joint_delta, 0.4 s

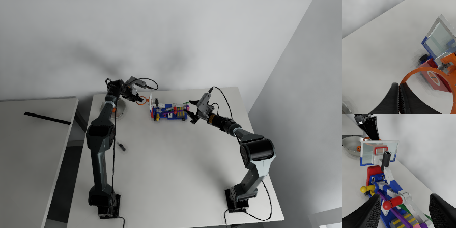R joints 7 99 -49 -65 -46 27, 419 -103 205, 64 72 -28, 77 -58 26, 56. L joints -7 127 -117 -20 58 33, 534 183 153, 41 -32 -86, -56 -83 4, 5. Camera -187 15 1029, 57 -2 -82, -4 -100 -1

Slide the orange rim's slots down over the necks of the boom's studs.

R500500500500500500501 L506508508496496508495
